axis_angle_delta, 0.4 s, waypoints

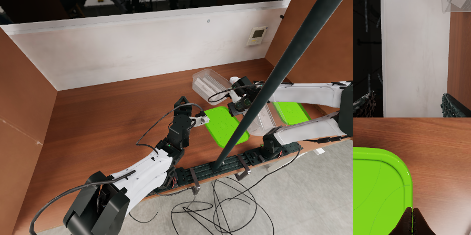R 241 -184 71, 41 2 -91, 9 -100 2, 1. L 236 94 214, 95 -32 -1, -1 1 -100, 57. Camera -168 234 667, 59 -16 -79, -26 -96 0

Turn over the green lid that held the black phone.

right position: 2.4 0.9 7.6; rotation: 0.32 -0.91 -0.26 5.4; gripper: 0.0
left position: 0.0 0.0 0.0; rotation: 1.00 -0.01 0.00 0.1; gripper: 5.6
